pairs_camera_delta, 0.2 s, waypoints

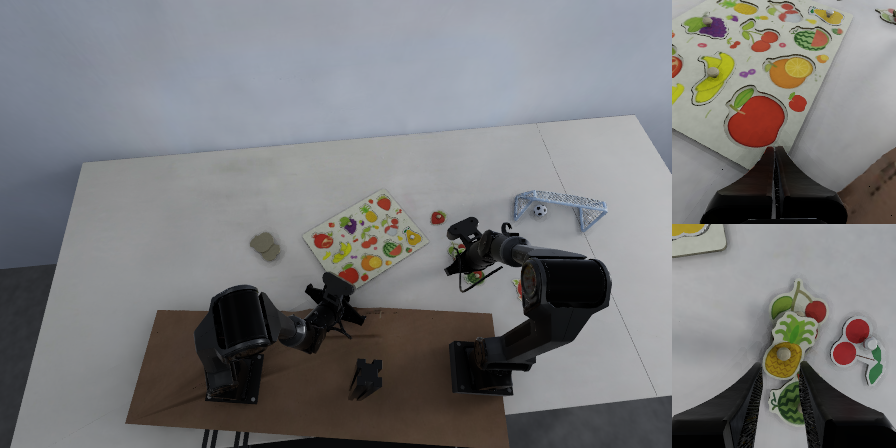R 345 101 996, -2 24 97, 91 -40 12, 26. L 26 180 985, 39 -25 89, 85 46 -25, 0. Camera 976, -1 -46 -89

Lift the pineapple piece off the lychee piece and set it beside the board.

R: position x=-2 y=-5 z=+10 rotation rx=-0.6 ry=+0.1 rz=-6.5 grip=+1 | L: position x=-5 y=+10 z=+6 rotation rx=-2.2 ry=-1.4 rz=+0.7
